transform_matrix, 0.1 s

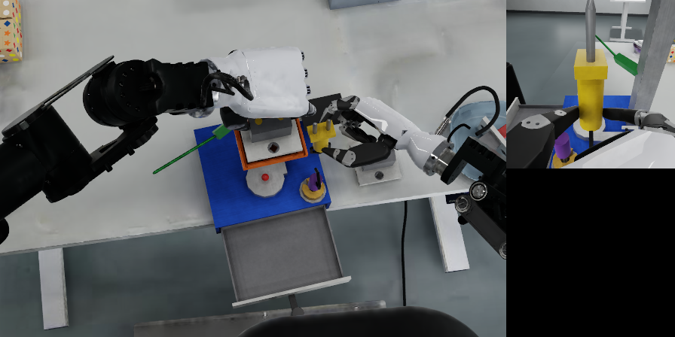R 432 -81 175, -18 96 -21, 98 18 0, 21, tips -15 123 191, -16 172 200, -26 128 150, -48 134 144, -69 139 137. L 414 -1 318, -20 -4 -98, 18 -98 0, 51, tips 57 120 194, 59 192 202, 60 135 146, 80 139 136, 101 145 128. Camera 95 35 1181, 29 -1 -96, -5 -100 0
right matrix: -0.042 0.983 -0.178 0.432 0.210 0.183 0.960 -0.081 0.977 0.003 -0.215 0.175; gripper: 0.021; thumb: -0.015 0.123 0.191; index: -0.016 0.172 0.200; middle: -0.026 0.128 0.150; ring: -0.048 0.134 0.144; little: -0.069 0.139 0.137
left matrix: 0.962 0.183 -0.204 0.414 0.179 -0.983 -0.037 -0.001 -0.207 -0.001 -0.978 0.318; gripper: 0.051; thumb: 0.057 0.120 0.194; index: 0.059 0.192 0.202; middle: 0.060 0.135 0.146; ring: 0.080 0.139 0.136; little: 0.101 0.145 0.128

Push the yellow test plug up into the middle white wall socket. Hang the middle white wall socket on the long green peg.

right matrix: -0.040 0.983 -0.178 0.430 0.185 0.182 0.966 -0.077 0.982 0.006 -0.189 0.177; gripper: 0.002
left matrix: 0.962 0.183 -0.202 0.414 0.179 -0.983 -0.037 -0.001 -0.206 0.000 -0.979 0.318; gripper: 0.034; thumb: 0.057 0.119 0.194
